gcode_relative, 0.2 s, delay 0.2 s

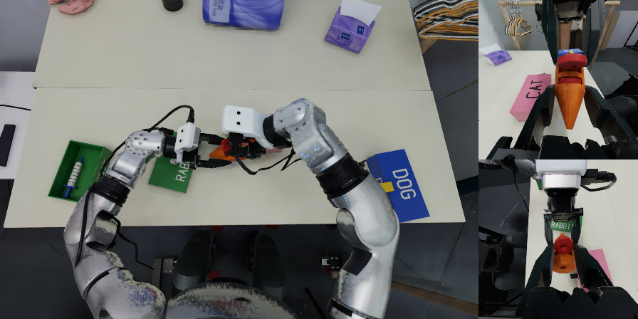R 317 68 183, -13 64 -76, 99 13 -6, 29. L 314 77 137, 14 -97 -19, -99 -15 3, 40. Camera 146 34 691, 27 2 -96, 19 -98 3

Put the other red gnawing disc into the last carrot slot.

T1 G91 G1 X0.3 Y-4.1 Z-1.3 A5.4 B1.1 C0.1 S0.0
T2 G91 G1 X0.0 Y0.0 Z0.0 A0.0 B0.0 C0.0 S0.0
